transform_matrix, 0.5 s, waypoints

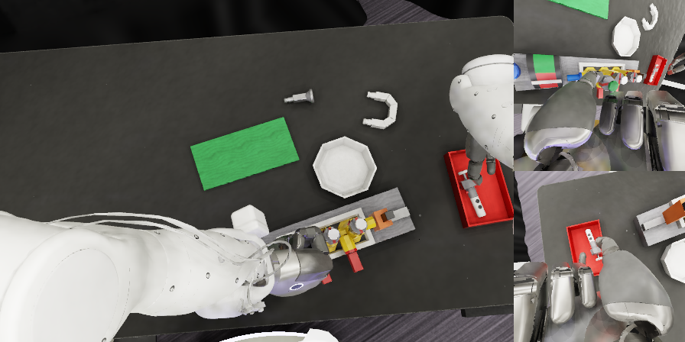R 414 -429 86, -77 -7 -64, -43 80 43, 35, tips -51 -75 200, -47 -118 198, -28 -76 99, -8 -78 92, 10 -84 81. L 319 -82 133, 61 -30 -74, -43 -90 1, 25, tips -43 83 198, -42 118 199, -19 77 101, 2 79 94, 19 86 84. Camera 241 7 956, 25 -2 -97, -10 -100 0
right matrix: -0.479 -0.428 -0.767 0.414 -0.600 0.797 -0.070 -0.429 0.641 0.426 -0.638 0.086; gripper: 0.035; thumb: -0.051 -0.075 0.200; index: -0.047 -0.118 0.198; middle: -0.028 -0.076 0.099; ring: -0.008 -0.078 0.092; little: 0.010 -0.084 0.081
left matrix: 0.666 -0.434 0.607 0.319 -0.312 -0.901 -0.301 -0.082 0.678 0.010 -0.735 0.133; gripper: 0.025; thumb: -0.043 0.083 0.198; index: -0.042 0.118 0.199; middle: -0.019 0.077 0.101; ring: 0.002 0.079 0.094; little: 0.019 0.086 0.084

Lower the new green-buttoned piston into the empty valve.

right matrix: -0.479 -0.427 -0.767 0.414 -0.600 0.797 -0.070 -0.429 0.641 0.427 -0.638 0.086; gripper: 0.037; thumb: -0.051 -0.076 0.200
left matrix: 0.665 -0.433 0.608 0.320 -0.312 -0.901 -0.301 -0.082 0.678 0.010 -0.735 0.125; gripper: 0.000
